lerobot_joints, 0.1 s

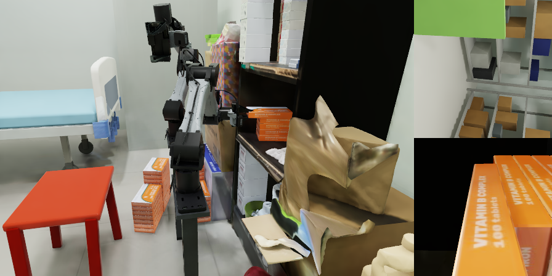R joints 70 141 81 59 83 90, 324 179 636, 98 -22 0, 0 -2 -100, 20. L joints -114 34 62 -42 -7 -92, -70 16 905, -27 -93 -25, -7 -24 97, 78. Camera -61 -855 913, 17 93 -33, 98 -18 0
{"right_j1.pos": 70.2, "right_j2.pos": 140.9, "right_j3.pos": 81.0, "right_j4.pos": 59.0, "right_j5.pos": 82.8, "right_j6.pos": 89.7, "right_grip.pos": 20, "left_j1.pos": -113.8, "left_j2.pos": 34.3, "left_j3.pos": 61.7, "left_j4.pos": -42.3, "left_j5.pos": -7.2, "left_j6.pos": -91.8, "left_grip.pos": 79}

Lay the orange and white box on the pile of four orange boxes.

{"right_j1.pos": 70.3, "right_j2.pos": 142.5, "right_j3.pos": 81.2, "right_j4.pos": 60.1, "right_j5.pos": 82.8, "right_j6.pos": 89.8, "right_grip.pos": 0, "left_j1.pos": -113.8, "left_j2.pos": 34.3, "left_j3.pos": 61.7, "left_j4.pos": -42.3, "left_j5.pos": -7.2, "left_j6.pos": -91.8, "left_grip.pos": 79}
